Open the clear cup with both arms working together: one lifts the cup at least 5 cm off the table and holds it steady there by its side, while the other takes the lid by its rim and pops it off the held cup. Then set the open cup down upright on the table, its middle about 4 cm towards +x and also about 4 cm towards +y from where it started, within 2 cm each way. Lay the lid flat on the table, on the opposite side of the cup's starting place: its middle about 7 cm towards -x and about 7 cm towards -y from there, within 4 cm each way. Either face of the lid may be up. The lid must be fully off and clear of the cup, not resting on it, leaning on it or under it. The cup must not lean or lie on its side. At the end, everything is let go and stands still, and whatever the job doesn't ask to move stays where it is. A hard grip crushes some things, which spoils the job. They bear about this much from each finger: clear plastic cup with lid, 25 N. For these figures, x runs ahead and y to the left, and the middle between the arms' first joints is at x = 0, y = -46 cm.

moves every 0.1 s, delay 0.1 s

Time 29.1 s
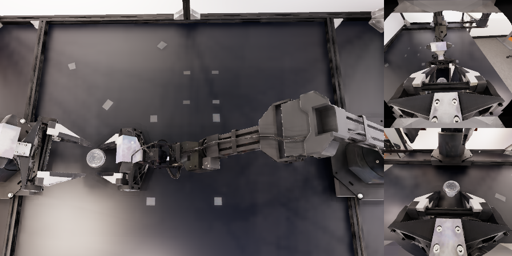C574 R438691287406533499499501600059 L443662281591541492492498400060

R496498502
R497498502
R498498502
R498499502
R499499502
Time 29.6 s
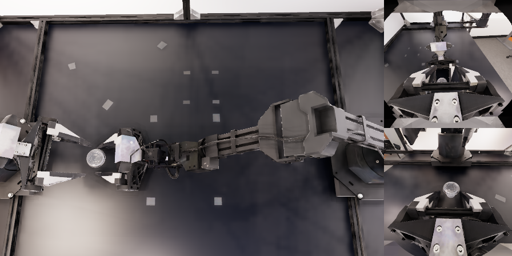C574 R438691287405532499499501600059 L443662281591541492492498400060

hold
hold
hold
hold
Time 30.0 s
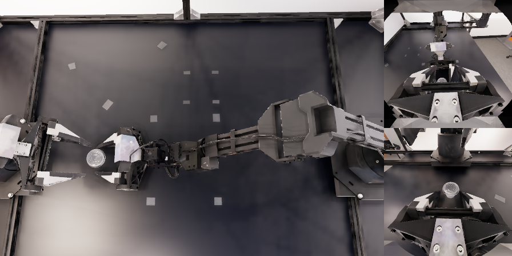C574 R438691287405532499499501600059 L443662281591541492492498400060

hold
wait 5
R500500501500500500493
R500500502500500500493
R500500502500500500486
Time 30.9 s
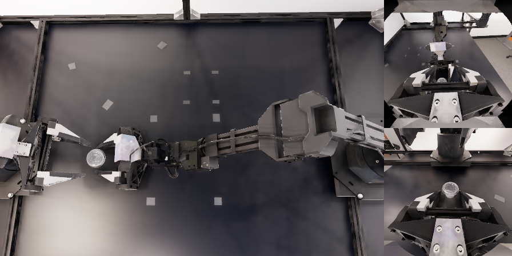C574 R438691287405532499499501600053 L443662281591541492492498400060

R500502501500500500486
R500502500500500500486
R500501500500500500486
R500500500500500500486
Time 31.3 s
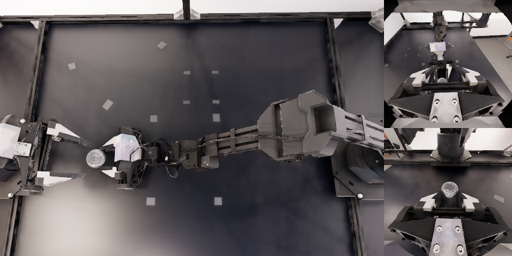C574 R438691288405532499499501600035 L443662281591541492492498400060

R500499499500500500491
R500501499499500500492
R500500500499500500493
hold
